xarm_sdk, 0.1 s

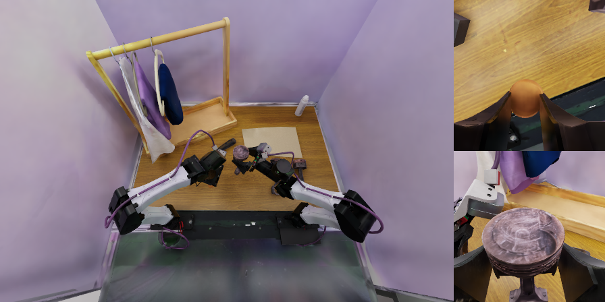R 248 -20 238, 56 82 13, 82 -57 -2, 71. L 170 102 134, 36 -22 -90, -41 -91 6, 31. Camera -143 40 976, 49 0 -87, -1 -100 0
right.set_servo_cartesian([247.5, -19.5, 237.8, -9.7, -82.4, -114.9])
right.set_gripper_position(700)
left.set_servo_cartesian([170.1, 102.4, 133.6, 176.1, -25.0, -22.6])
left.set_gripper_position(306)

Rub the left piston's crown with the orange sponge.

right.set_servo_cartesian([248.6, -12.1, 252.3, -2.7, -80.3, -122.5])
right.set_gripper_position(300)
left.set_servo_cartesian([168.4, 101.3, 171.1, 174.6, -25.6, -27.4])
left.set_gripper_position(0)
